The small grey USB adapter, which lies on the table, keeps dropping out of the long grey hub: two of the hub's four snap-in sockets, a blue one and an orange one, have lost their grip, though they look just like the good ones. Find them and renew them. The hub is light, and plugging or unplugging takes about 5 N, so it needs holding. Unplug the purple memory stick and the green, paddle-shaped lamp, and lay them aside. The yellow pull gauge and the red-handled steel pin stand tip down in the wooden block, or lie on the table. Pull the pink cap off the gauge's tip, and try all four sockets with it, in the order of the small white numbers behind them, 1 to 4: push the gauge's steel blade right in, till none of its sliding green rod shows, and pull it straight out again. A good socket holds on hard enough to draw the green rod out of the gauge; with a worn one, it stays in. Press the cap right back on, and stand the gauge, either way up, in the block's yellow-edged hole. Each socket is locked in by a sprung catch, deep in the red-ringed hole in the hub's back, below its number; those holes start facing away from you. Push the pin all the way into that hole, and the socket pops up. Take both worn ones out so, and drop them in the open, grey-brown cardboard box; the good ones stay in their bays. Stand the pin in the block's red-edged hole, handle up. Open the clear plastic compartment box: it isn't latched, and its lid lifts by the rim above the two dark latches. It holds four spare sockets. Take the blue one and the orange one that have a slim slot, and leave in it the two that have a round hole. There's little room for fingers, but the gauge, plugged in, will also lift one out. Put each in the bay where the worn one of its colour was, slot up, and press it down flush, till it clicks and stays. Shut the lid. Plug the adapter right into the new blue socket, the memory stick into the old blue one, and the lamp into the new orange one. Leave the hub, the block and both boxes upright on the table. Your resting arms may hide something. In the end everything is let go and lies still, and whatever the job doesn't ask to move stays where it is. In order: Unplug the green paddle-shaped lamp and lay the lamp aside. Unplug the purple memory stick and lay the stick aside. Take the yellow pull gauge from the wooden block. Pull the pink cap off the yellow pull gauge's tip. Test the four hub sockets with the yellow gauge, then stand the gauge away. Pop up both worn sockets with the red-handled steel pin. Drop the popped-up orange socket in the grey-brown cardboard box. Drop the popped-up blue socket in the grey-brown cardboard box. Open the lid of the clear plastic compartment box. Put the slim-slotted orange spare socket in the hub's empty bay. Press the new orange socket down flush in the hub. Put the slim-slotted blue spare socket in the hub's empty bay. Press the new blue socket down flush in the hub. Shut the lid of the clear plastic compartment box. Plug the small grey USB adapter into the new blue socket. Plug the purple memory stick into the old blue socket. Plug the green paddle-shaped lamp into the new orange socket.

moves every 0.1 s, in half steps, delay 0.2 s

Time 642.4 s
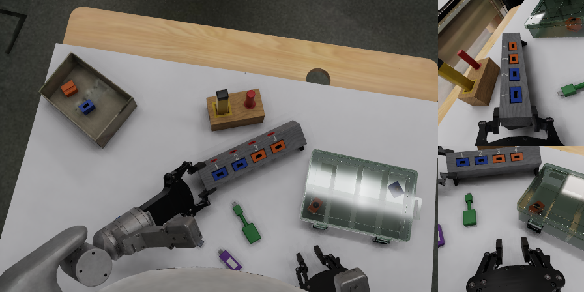C575 R543727259464551578591501542029e621637187 L501726294571538560539550422044e408658207

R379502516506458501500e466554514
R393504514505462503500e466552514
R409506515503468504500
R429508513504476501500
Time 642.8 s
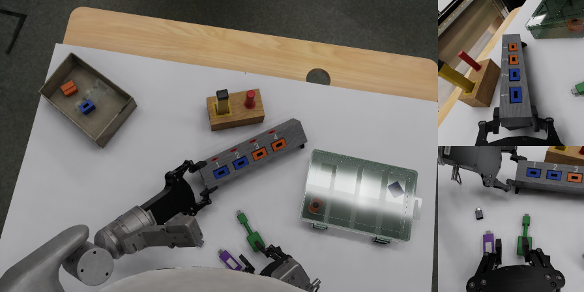C575 R518728260440549563573500569030e616646191 L502726294571537560539550423044e408659207

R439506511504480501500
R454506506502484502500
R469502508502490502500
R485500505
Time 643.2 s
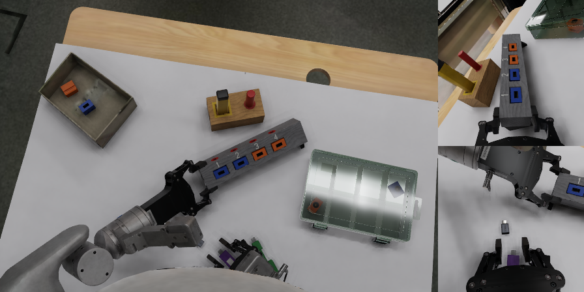C575 R505731261429547553560500580030e611653194 L502726294571537560539550423044e408659207

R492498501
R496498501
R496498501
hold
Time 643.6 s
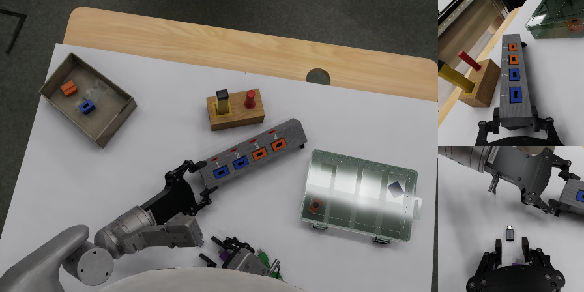C575 R502731261428547551557499582030e609655196 L502726294571537560539550423044e408659207

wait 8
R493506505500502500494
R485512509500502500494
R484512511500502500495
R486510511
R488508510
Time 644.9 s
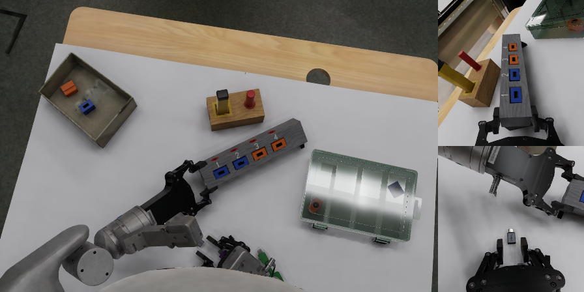C575 R500732262428547551558500582026e607656196 L502726294571537560539550423044e408659207

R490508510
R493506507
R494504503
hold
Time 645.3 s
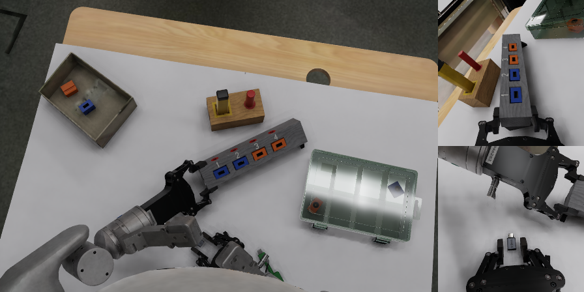C575 R497734264428547552558500581025e605659197 L502726294571537560539550423044e408659207

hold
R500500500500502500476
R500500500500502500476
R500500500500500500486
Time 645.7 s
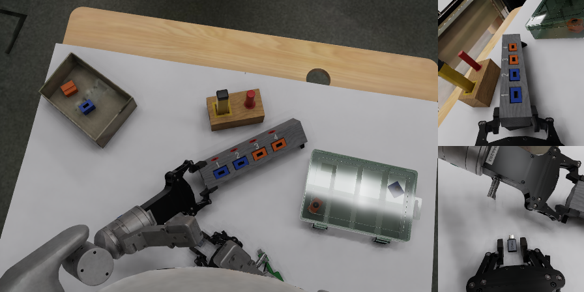C575 R497734264428547552558499581020e604659197 L502726294571537560539550423044e408659207

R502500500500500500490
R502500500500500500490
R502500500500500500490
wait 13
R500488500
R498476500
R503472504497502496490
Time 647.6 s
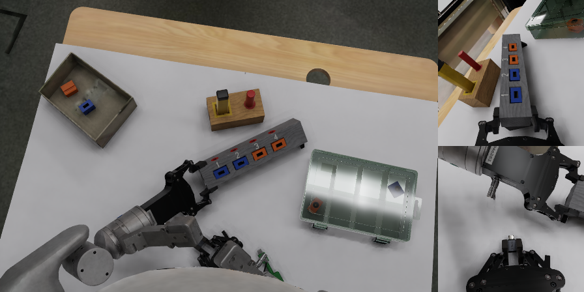C575 R497734264428547552558499581012e605659197 L502726294571537560539550423044e408659207

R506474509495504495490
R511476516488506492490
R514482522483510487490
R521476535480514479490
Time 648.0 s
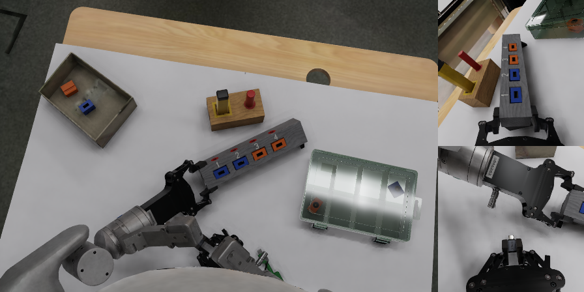C575 R497729265430551551559501580012e606658197 L502726294571537560539550423044e408659207

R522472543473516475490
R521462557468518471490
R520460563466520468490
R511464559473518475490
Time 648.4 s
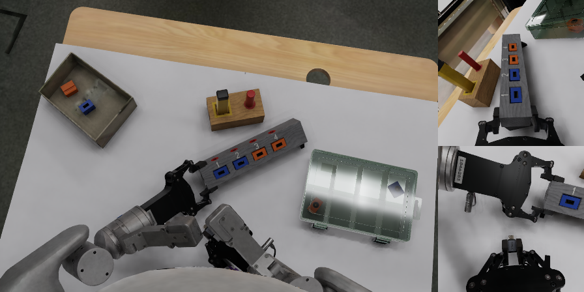C575 R503727270447572544568505573012e604659199 L502726294571537560539550423044e408659207

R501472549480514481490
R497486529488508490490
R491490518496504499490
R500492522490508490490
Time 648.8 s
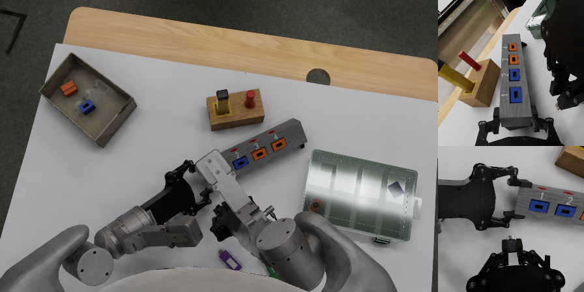C575 R507723279466588533576505564012e591668206 L502726294571537560539550423044e408659207

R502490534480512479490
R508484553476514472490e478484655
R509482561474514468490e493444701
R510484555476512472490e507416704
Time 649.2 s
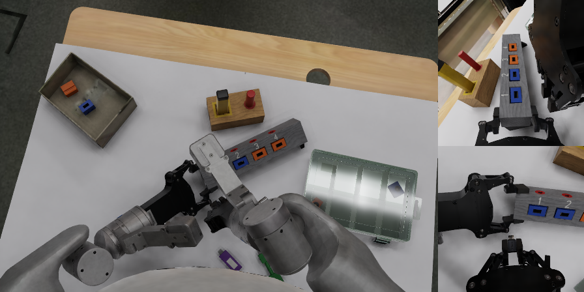C575 R506722281472592527580508559012e589668218 L502726294571537560539550423044e408659207

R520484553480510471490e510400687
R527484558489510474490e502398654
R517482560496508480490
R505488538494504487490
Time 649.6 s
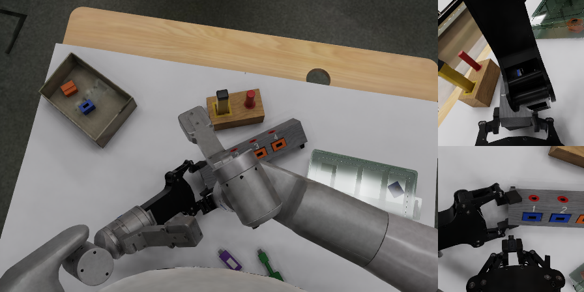C575 R506721285486598511586506551012e589657246 L502726294571537560539550423044e408659207

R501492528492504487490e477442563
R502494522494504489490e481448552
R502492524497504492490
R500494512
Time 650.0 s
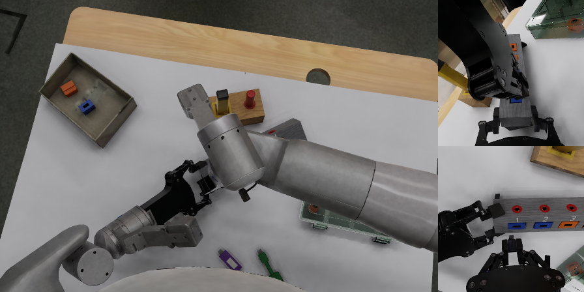C575 R508720291496600504588502547012e586645261 L502726294571537560539550423044e408659207

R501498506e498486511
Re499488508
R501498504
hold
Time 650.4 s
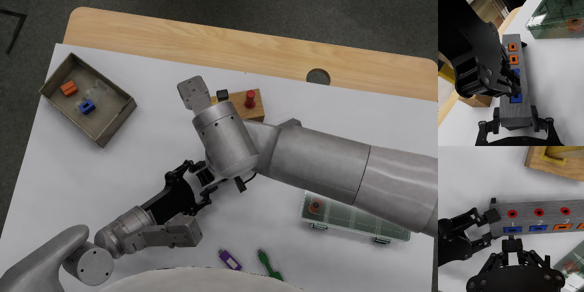C575 R508719293498600502589501546012e584641265 L502726294571537560539550423044e408659207

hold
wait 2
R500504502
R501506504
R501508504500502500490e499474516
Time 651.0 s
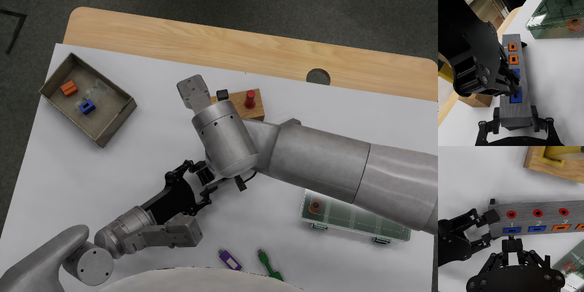C575 R508719293498600503589500546012e584640266 L502726294571537560539550423044e408659207

R501508504e498466521
R504502511
R501502508
R500504502e496478513
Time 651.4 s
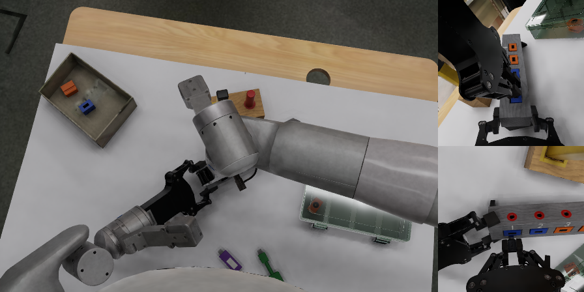C575 R508721294498600502589501545012e584636268 L502726294571537560539550423044e408659207

R500504502e497472515
R503502504
R501502504
R501504504
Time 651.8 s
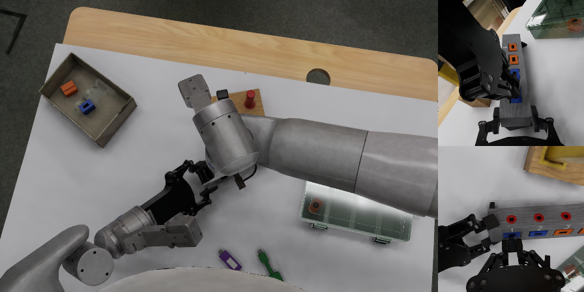C575 R508721294498600502589501545012e583633270 L502726294571537560539550423044e408659207

R500504502
Re497488507
Re497488507
hold
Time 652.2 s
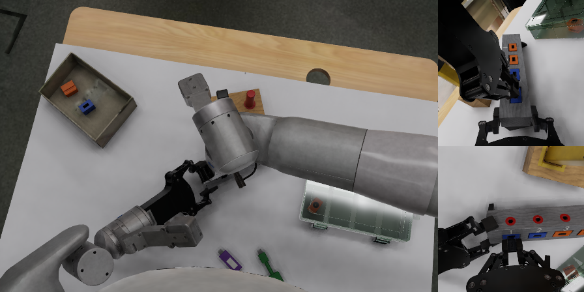C575 R508722295498600502589501545012e583633270 L502726294571537560539550423044e408659207

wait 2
R500502502
R498504502
R499506504
R499508504
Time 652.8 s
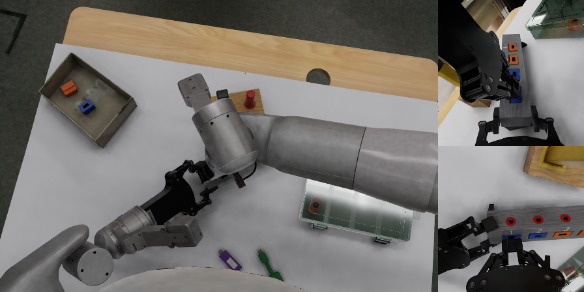C575 R508722295498600503589500545012e582631271 L502726294571537560539550423044e408659207

R499508504
R498506502
R500506502
R500504502
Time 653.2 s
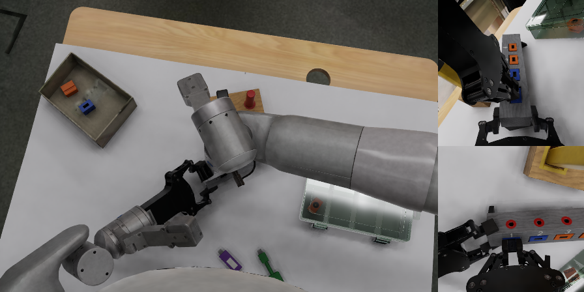C575 R507723295498600502589501545012e582632271 L502726295571537560539550423044e408659207

R500504502
R500504502
R500504502
R500504502
R500504502
R500504502
R500504502
R500504502
R500504502
R500504502
R500504502
R500504502500502500514
R500504502500502500513
R500504500500502500510
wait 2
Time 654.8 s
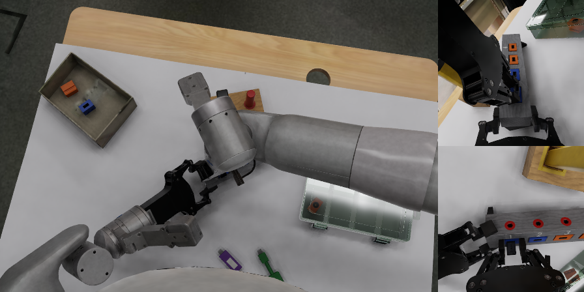C575 R508723296498600502590500544022e581632271 L501726295571537560539550423044e408659208

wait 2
R501492496
R503482493
R507472493
R509466492
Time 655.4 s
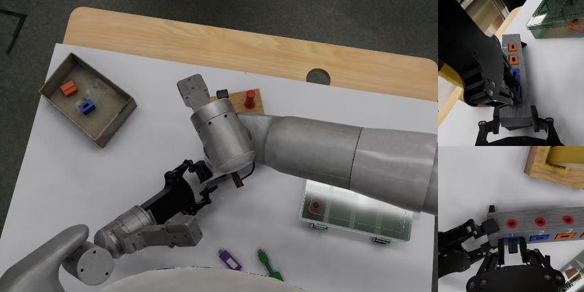C575 R507723295498600502589501545023e582632271 L501726295571537560539550423044e408659208

R508474490504500501500
R508484490507498503500e522478500
R511498482509496506500e531484492
R512506477514496510500
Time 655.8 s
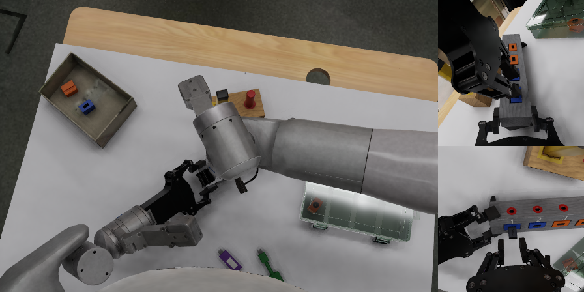C575 R508718292497600504589501545023e585630270 L501726295571537560539550423044e408659208

R513514459521494514500
R514518444524492520500
R518522423529488525500
R522524419534486528500
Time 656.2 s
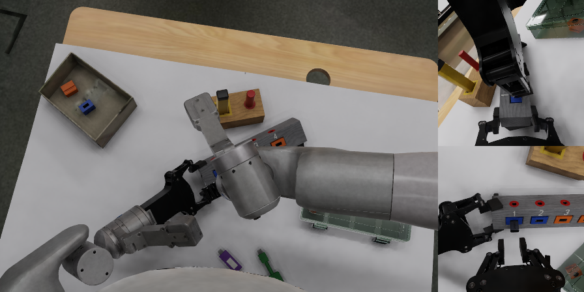C575 R509719288488598518587502549023e594630266 L501726295571537560539550423044e408659208

R523528404534486530513
R527530405536486530513
R527534403534486528509
R528536407533488526500
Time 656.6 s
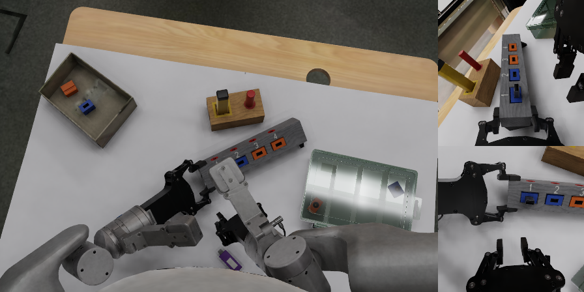C575 R511722275464583543580504560030e608635251 L501726295571537560539550423044e408659208

R524538420529488523500e529534413
R523540427524490520500e519536415
R524536443521496514500
R517532450516494509500
